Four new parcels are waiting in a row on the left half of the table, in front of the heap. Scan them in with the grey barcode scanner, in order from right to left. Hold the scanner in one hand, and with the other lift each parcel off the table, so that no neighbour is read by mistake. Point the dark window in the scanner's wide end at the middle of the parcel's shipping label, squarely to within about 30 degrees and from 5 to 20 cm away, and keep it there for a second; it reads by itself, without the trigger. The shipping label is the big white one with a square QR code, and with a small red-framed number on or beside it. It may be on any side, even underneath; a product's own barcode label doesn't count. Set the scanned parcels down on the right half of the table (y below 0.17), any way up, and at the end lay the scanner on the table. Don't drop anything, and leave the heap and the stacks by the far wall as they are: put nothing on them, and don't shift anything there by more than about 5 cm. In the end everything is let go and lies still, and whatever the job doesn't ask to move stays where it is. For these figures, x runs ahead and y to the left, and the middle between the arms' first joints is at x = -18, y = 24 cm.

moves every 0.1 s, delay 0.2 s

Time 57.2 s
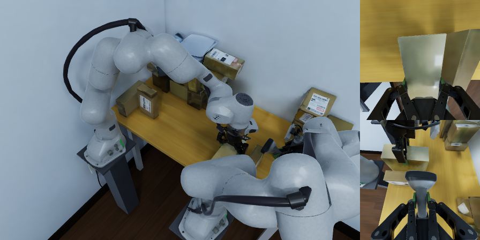C549 R607739406450579536553495585032e565634305 L559754417499600498580500440080e462627442

L510514500
L507512499
L505508499
L501508500
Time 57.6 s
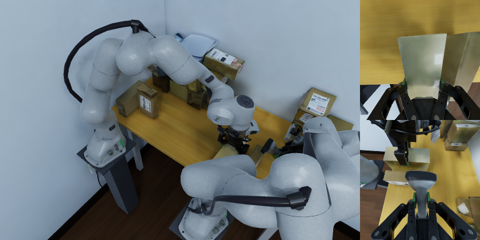C549 R607739406450579536553495585032e565634305 L562756417500600500580500440081e463628442

L500508500
L500508501
L500508501
L500508501500500501514
L500508501500500501507
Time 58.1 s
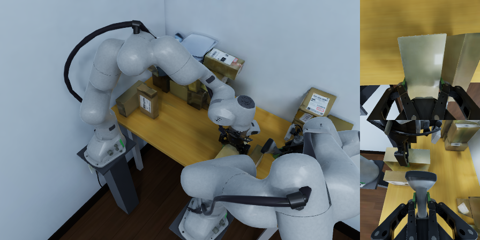C549 R607739406450579536553495585032e565634305 L562756417500600500580500440080e464628442

L500508501500500501507
L500508501500500501505
L499507500
L499505500
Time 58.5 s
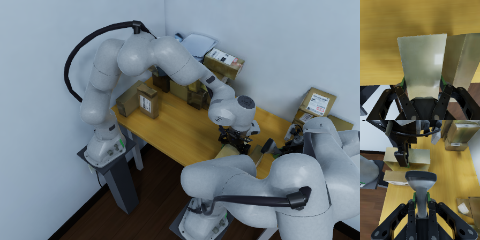C549 R607739406450579536553495585032e565634305 L562757417500600500580500440087e464629442

hold
hold
hold
hold
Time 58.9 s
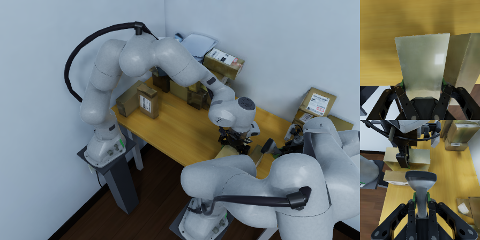C549 R607739406450579536553495585032e565634305 L562758417499600500580501440087e465630442

hold
L499479500
L499459500
L489442507500492500500
L476430514500484501500
L461441521499481501500
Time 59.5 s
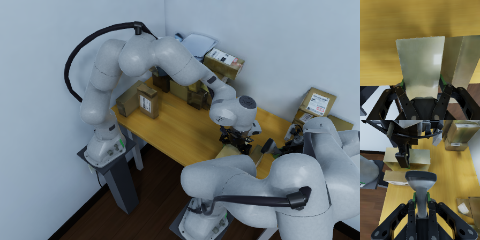C549 R607739406450579536553495585032e565634305 L564753417500600501580500441087e462628442

L450457528499481501500
L442475532498482502500
L447488526498486503500
L449491524497486502500
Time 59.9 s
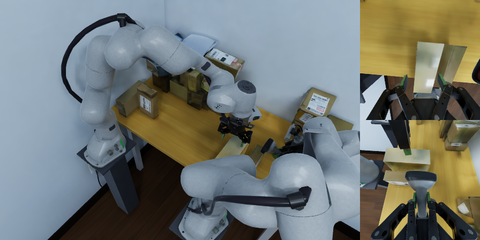C549 R607739406450579536553495585032e565634305 L558738424501600502590500456087e452621443

L451491524497486501500
L450489526497484500500
L456489522497487499500
L455488523497487499500
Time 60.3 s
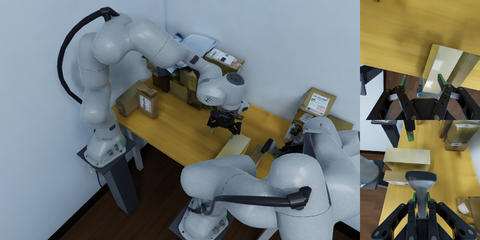C549 R607739406450579536553495585032e565634305 L547737432499600502595502468087e443616444

L453487523498486499500
L451487526498484499500
L457488521498487499500
L456488522497486499489
